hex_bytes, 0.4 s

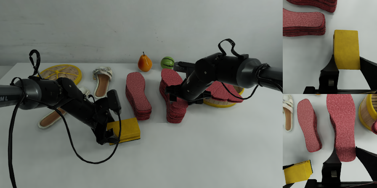R 143 413 423, -11 91 41, 99 13 -1, 58. L -83 456 320, 47 87 11, 27 -2 -96, 60. Camera 512, 1 67 74, 100 -1 0

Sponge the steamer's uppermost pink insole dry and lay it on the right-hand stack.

7C881188B7DD7BE7F374C800800800800800800820
